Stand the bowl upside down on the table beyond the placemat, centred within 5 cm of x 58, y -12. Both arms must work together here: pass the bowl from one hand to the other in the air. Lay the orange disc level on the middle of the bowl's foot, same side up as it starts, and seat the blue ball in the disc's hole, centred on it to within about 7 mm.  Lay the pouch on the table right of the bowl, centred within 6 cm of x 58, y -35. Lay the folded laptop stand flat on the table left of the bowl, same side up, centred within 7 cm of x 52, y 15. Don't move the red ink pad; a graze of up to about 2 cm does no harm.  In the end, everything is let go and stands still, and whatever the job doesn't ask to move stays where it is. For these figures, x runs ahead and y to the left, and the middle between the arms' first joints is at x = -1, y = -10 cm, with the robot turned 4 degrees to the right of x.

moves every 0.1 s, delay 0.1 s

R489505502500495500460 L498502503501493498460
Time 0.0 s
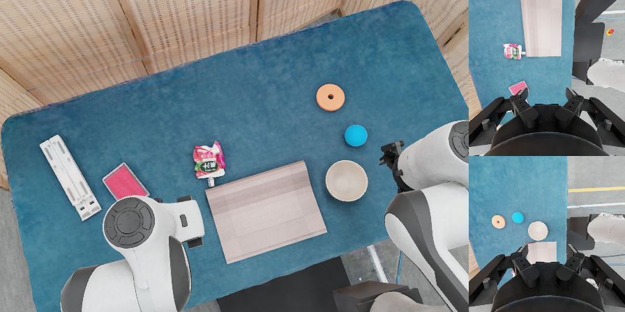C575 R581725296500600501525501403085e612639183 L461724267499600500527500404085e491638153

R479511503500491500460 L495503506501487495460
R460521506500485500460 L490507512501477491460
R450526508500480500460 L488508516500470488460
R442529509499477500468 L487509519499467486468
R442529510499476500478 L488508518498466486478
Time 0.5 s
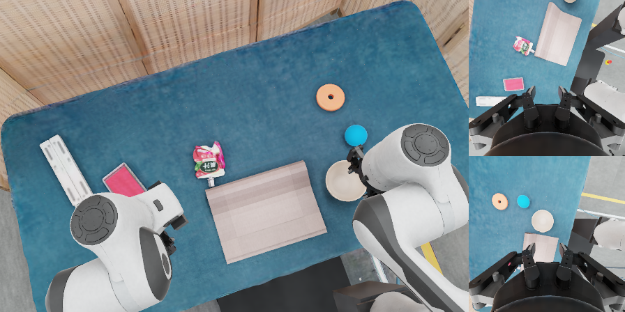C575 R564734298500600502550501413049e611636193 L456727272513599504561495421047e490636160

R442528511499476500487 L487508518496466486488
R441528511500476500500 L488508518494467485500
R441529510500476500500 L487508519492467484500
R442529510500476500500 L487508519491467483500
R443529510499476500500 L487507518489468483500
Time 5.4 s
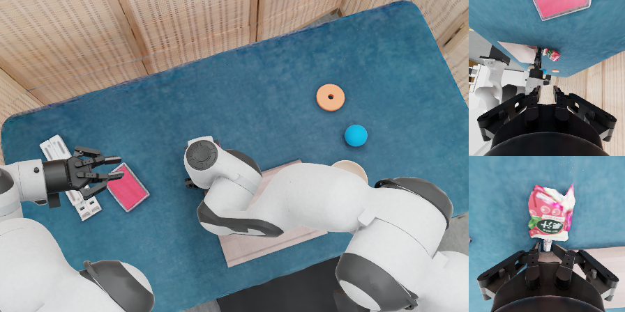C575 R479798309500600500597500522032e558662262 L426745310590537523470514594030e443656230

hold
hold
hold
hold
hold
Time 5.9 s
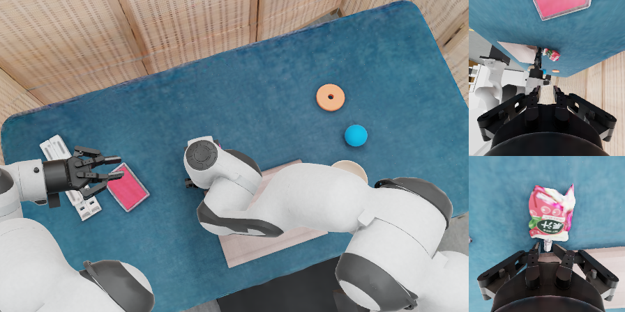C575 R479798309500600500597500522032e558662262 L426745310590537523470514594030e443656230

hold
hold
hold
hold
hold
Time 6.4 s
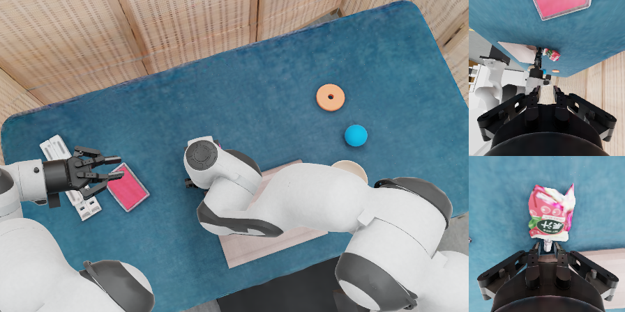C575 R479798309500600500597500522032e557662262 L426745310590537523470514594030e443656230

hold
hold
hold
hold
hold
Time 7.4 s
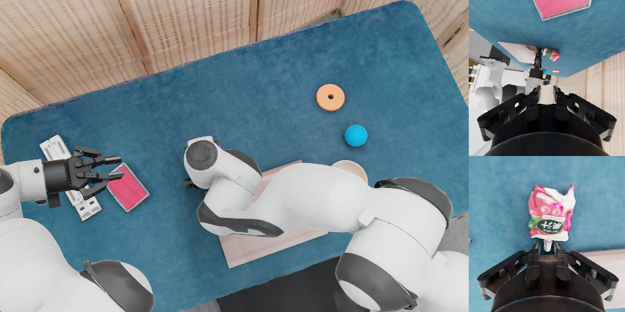C575 R479798309500600500597500522032e558662262 L426745310590537523470514594030e443656230

R500499500500500500468
R500499500500500500468
R500500500500500500471
R500500500500500500481
R500500500500500500484
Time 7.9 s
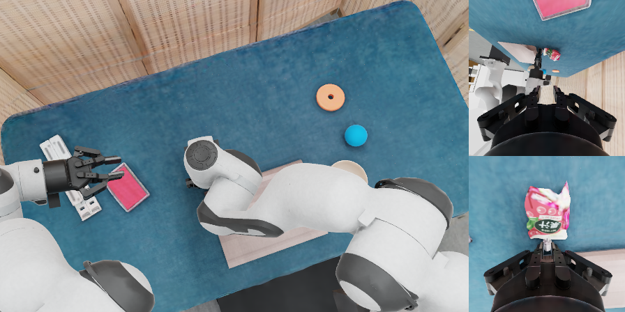C575 R479797309500600500597500522016e558662262 L426745310590537523470514594030e443656230

R500500500500500500484
R501491500500500500484
R501481500
R514475505500498500490
R527476509500495500490
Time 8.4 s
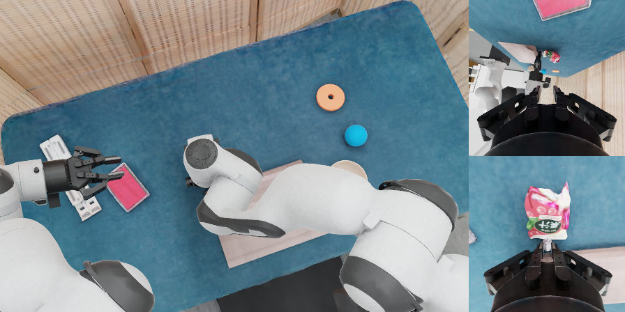C575 R480793310500600500597500523016e560659261 L426745310590537523470514594030e443656230

R546486517499492501490
R553490521499490501490
R557495522499490501490
R556497521500489501490
R554499520500489501490
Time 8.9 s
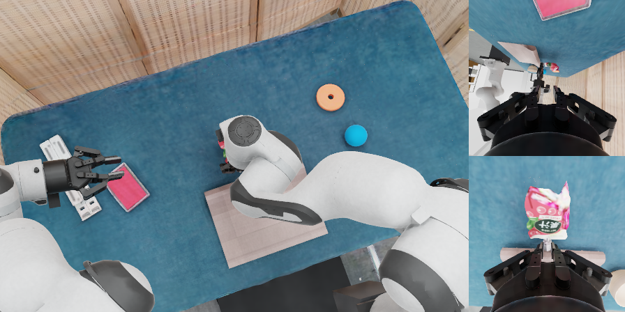C575 R508786321501600500591500541016e574650260 L426745310590537523470514594030e443656230

R555499521500490501490
R555500522500489501490
R555500522500489501490
R555503521500490501490
R554504522500489501490
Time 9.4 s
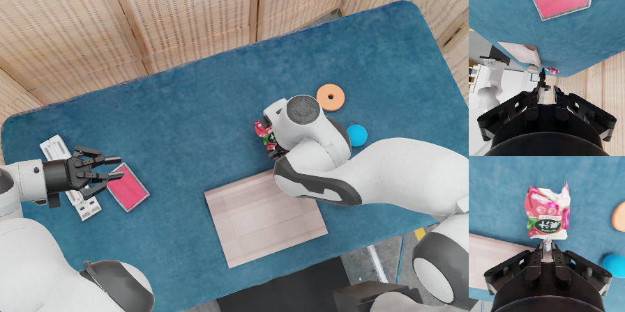C575 R538787333500600500582500558016e586647262 L426745310590537523470514594030e443656230

R548508519500490501490
R542512517500492500490
R525518511500495500490
R514520508500497500490
R503517504
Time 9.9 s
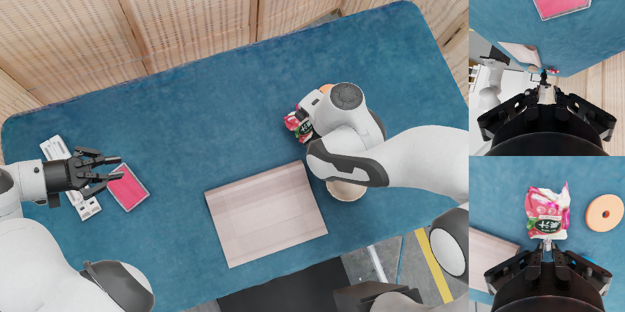C575 R557794340500600499574500567016e593649266 L426745310590537523470514594030e443656230

R500512503
R499505502
R499502501
hold
hold
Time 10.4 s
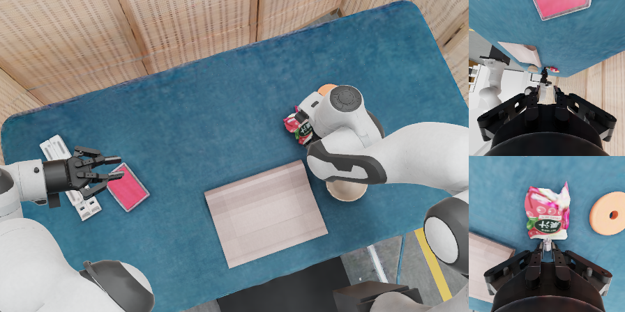C575 R557797340500600499573500568016e593651269 L426745310590537523470514594030e443656230

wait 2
R499500501501500500526
R499500501500500500526
R500500500500500500526
R500500500500500500517
R500488500500500500509
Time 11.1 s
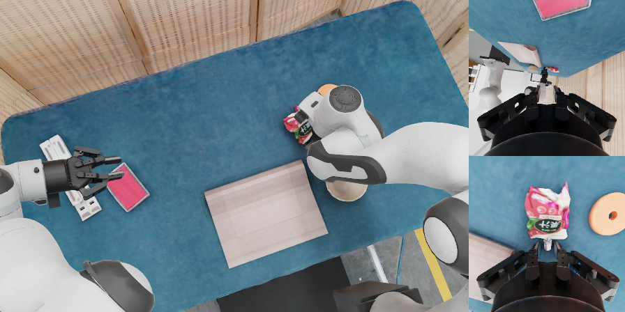C575 R557797341500600500573500568037e593651268 L426745310590537523470514594030e443656230

R500478500
R507464492500505501500
R514461484499509502500
R528463470499516504500
R535465463499523505500
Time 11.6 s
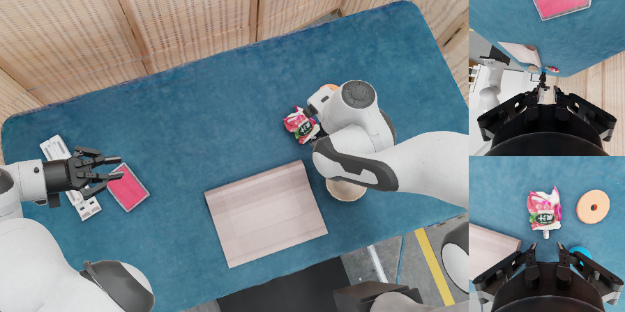C575 R561783337498600500581501559042e595643257 L426745310590537523470514594030e443656230

R541470457499526505500
R540472456499526505500
R537479458498525505500
R537482460498524505500
R531493468498520504500
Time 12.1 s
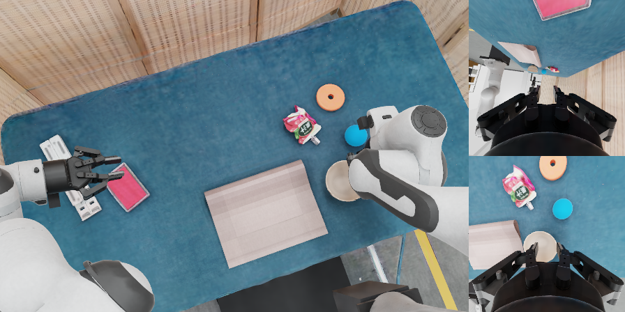C575 R584769315489599500599511511042e598632228 L426745310590537523470514594030e443656230

R524501475498515503500
R512511487499508502500
R505514495500503501500
R500510500
R499504500
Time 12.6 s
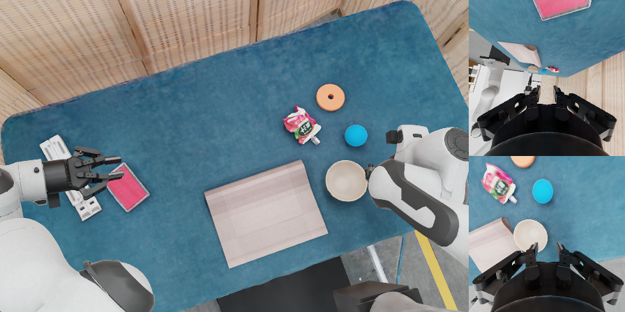C575 R591772308486599500599514496042e599631221 L426745310590537523470514594030e443656230

R499498501
hold
hold
hold
R498511500
R496523501
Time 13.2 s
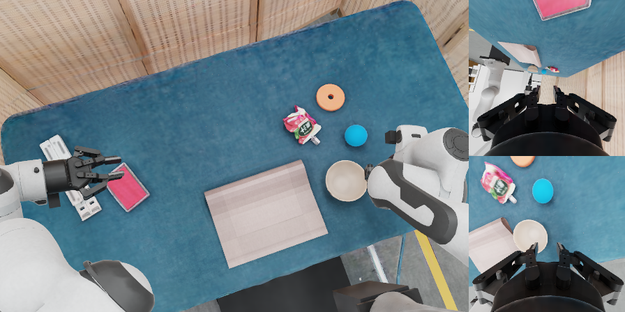C575 R590773308486599501599514496042e599632225 L426745310590537523470514594030e443656230

R495536502
R495538502
R496527502
R497518502
R498506502
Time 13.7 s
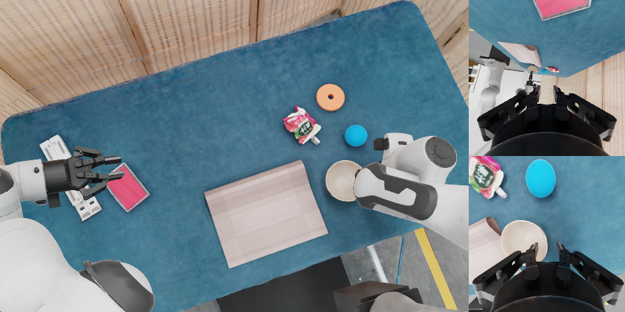C575 R588788308486599500599514496042e600635239 L426745310590537523470514594030e443656230

R499502501
hold
hold
hold
R499500501500500500460
R499500501500500500460
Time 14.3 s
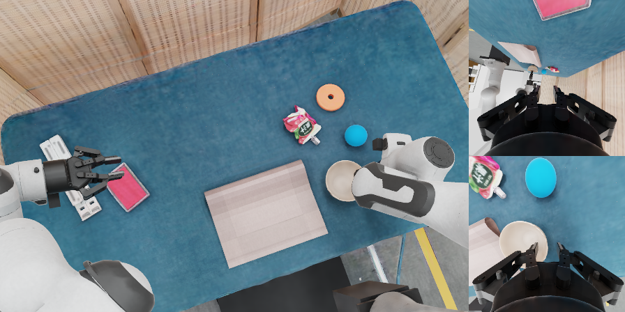C575 R588788308486599501599514496039e600635241 L426745310590537523470514594030e443656230

R500500500500500500461
R500500500500500500470
R500500500500500500479
R500500500500500500488
R500490500500500500494
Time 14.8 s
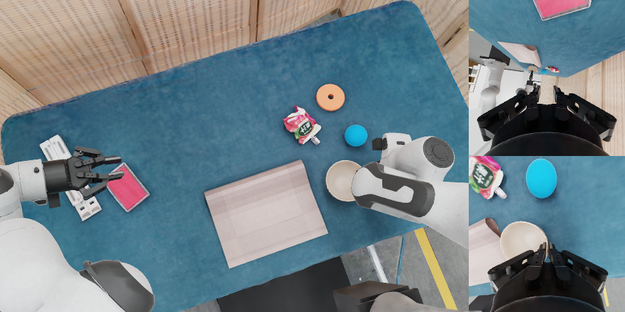C575 R588788309486599501599514496006e599635240 L426745310590537523470514594030e443656230

R500479500500500500494
R494469499500503499494
R488468498499506499494
R468473498499514499494 L511501504
R452475498499521499494 L522501508
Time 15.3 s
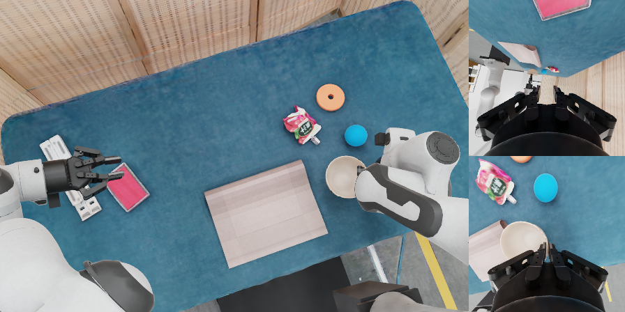C575 R584777309486599502598514488006e598632228 L427745310590537523470514594030e444656230

R440479498500524498494 L543501515
R440482497500526498494 L554501519
R442486500500527499494 L562502520
R441488500500527499494 L561502520
R439488500500526499494 L560502520
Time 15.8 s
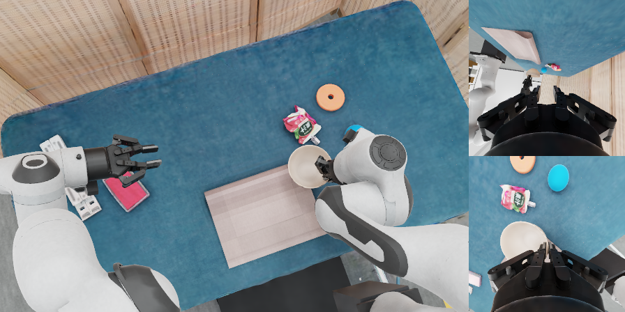C575 R551766308490599507579512440006e592632220 L455746319590537522471514595030e454650229

R439489500500527499494 L560502520
R441489501500527500494 L560504520
R444490501501525500494 L559505520
R465494501501514500494 L533503512
R474495501501512499494 L525505509
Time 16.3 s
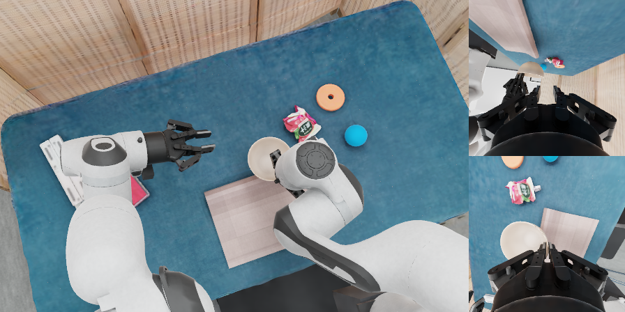C575 R524761307493599511549513414006e589633225 L483748327590537522471514595030e463647230

R474494502500516500494 L525508508
R468493501501512500494 L531510509
R476495500500508500494 L526510509
R495499502500505500494 L505503504
R498500501 L497500501
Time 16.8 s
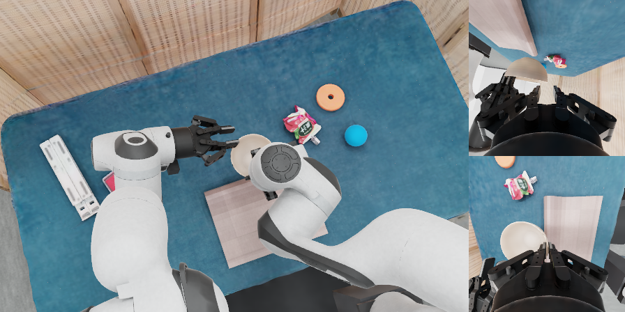C575 R512759307496599513530514406006e588634232 L495751331590537523470514594030e467647232

hold
hold
hold
hold
hold
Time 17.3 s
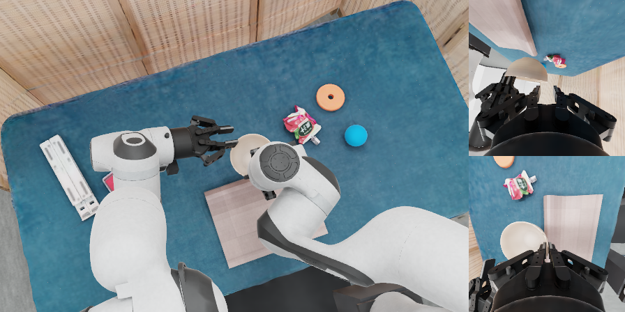C575 R512759307495599513530514406006e588634232 L495751331590537523470514594030e467648232

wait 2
L509505502498500499500
L517509504496500499500
L524512506497500499500
L523510507
L516506505
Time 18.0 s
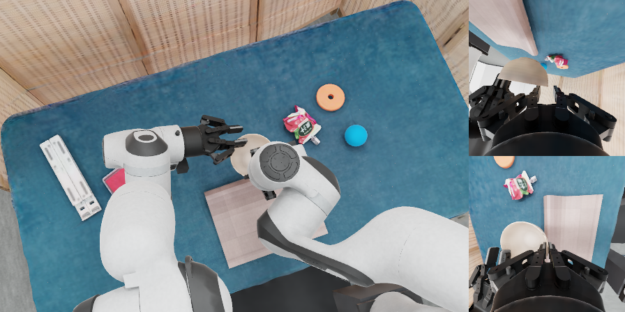C575 R512759307496599513530514406006e588634232 L503755333591536522470518594030e468649235

L511505504
L505502502
L502501501
hold
hold
